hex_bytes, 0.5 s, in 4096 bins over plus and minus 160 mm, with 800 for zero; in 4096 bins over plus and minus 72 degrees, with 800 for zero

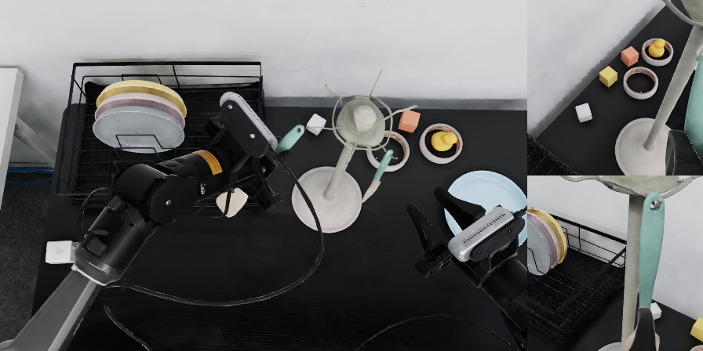R 231 685 188, -52 27 81, 84 -1 54, 42. L 18 658 259, 65 61 45, 57 0 -82, 17. Camera 1052, 0 95 32, 100 0 0

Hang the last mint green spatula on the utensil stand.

80080080080080080094C7FA81085D8027FF800FFF
